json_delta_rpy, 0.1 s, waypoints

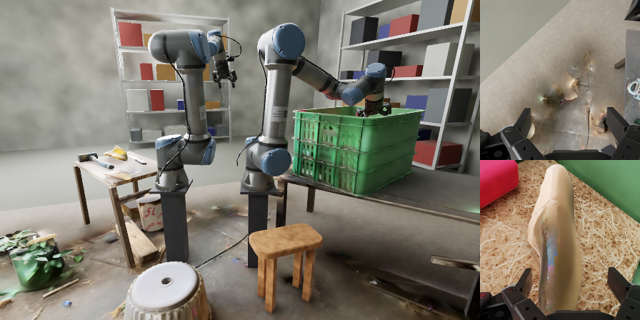R 173 -774 690, 56 -33 -76, -23 -94 25, 87. L 498 -31 854, 35 -19 -92, -44 -90 2, 87. Camera -1091 -140 861, 96 2 -28, 2 -100 0

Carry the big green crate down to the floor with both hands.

{"right": {"position": {"x": -15.9, "y": 9.2, "z": 23.3}, "rotation": {"roll": -0.8, "pitch": -0.5, "yaw": -0.4}}, "left": {"position": {"x": 0.0, "y": 0.0, "z": -0.2}, "rotation": {"roll": 0.0, "pitch": 0.1, "yaw": -0.2}}}
